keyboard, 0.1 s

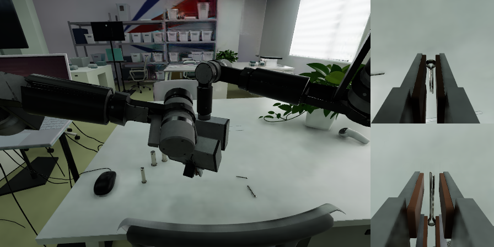R 51 366 477, 0 100 0, 91 0 -41, 12. L 34 368 438, 17 91 39, -91 -1 42, 7. Base. Camera 458, -1 42 91, 100 2 0

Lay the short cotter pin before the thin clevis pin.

R> z8 L> x7
